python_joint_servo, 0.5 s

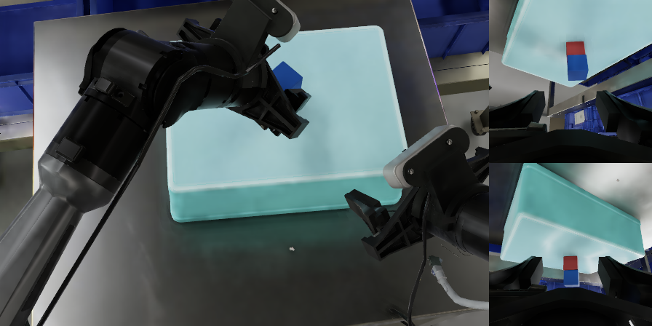R joints 31 59 -46 -2 37 3, 265 -149 175, 61 34 -71, -49 87 -1, 64. L joints -38 107 -111 -11 59 19, 383 -46 225, 39 -52 -76, 81 58 1, 64. Camera 66 29 763, 38 -5 -92, -14 -99 0
right.servo_j([0.538, 1.025, -0.812, -0.043, 0.646, 0.045])
right.gripper.move(0.064)
left.servo_j([-0.667, 1.873, -1.933, -0.188, 1.023, 0.331])
left.gripper.move(0.064)

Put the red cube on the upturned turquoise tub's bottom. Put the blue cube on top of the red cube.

right.gripper.move(0.065)
left.servo_j([-0.673, 1.696, -1.795, -0.173, 1.080, 0.295])
left.gripper.move(0.065)
